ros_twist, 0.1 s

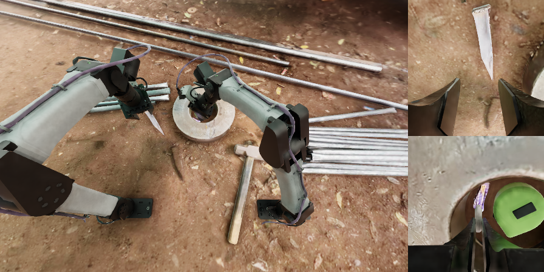R 385 22 42, -3 50 -87, 95 -27 -19, 8. L 363 255 118, 27 16 -95, 44 -90 -3, 51. Camera 93 1 612, 33 1 -94, 1 -100 0

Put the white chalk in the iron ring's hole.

right_twist: {linear: {x: -0.001, y: -0.001, z: -0.009}, angular: {x: -0.02, y: 0.02, z: 0.01}}
right_gripper: {position: 0.000}
left_twist: {linear: {x: 0.017, y: -0.004, z: -0.048}, angular: {x: 0.03, y: -0.02, z: 0.11}}
left_gripper: {position: 0.052}
